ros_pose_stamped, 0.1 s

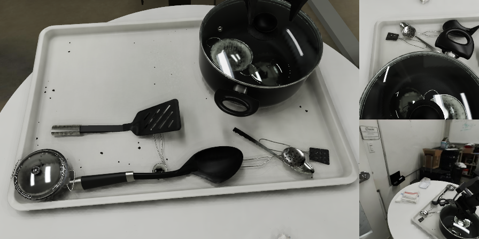R 493 170 165, 61 6 -79, 6 -100 -4, 74. Camera 901 0 539, -45 0 -89, 0 100 -1
pose: {position: {x: 0.4928, y: 0.1700, z: 0.1649}, orientation: {x: -0.947, y: -0.020, z: -0.320, w: 0.026}}
gripper: {position: 0.0740}

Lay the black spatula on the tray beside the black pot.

pose: {position: {x: 0.4942, y: 0.1576, z: 0.2005}, orientation: {x: -0.945, y: -0.006, z: -0.326, w: 0.016}}
